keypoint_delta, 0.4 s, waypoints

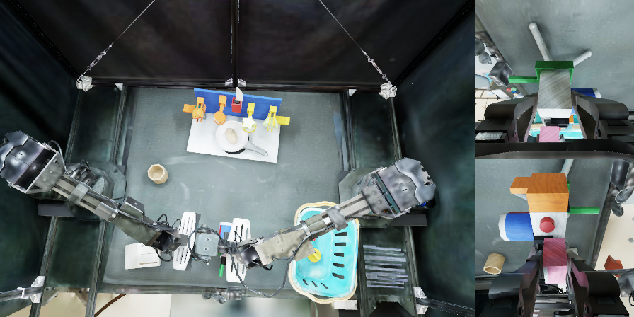R -33 864 10, -44 90 4, -13 -1 -99, 23. L -73 911 22, 56 83 -8, 13 1 99, 40. Camera 1043, 1 95 30, 100 -1 0

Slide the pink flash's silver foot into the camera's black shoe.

R500496497492499475499499521 L500510502489503463500504542
